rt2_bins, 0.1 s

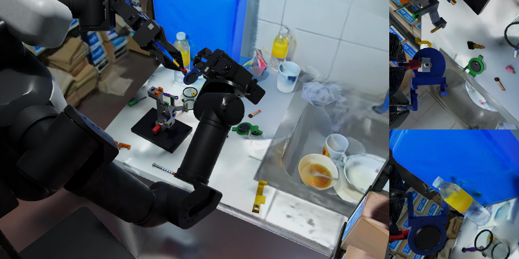R 551 -24 272, 31 85 -42, -81 1 -58, 6. L 502 5 244, 17 -82 -55, 78 -23 58, 5. Camera -143 -708 1068, 46 46 -76, 71 -70 0

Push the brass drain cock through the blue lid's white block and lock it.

0 128 128 128 128 128 128 255 128 128 127 128 128 128 255
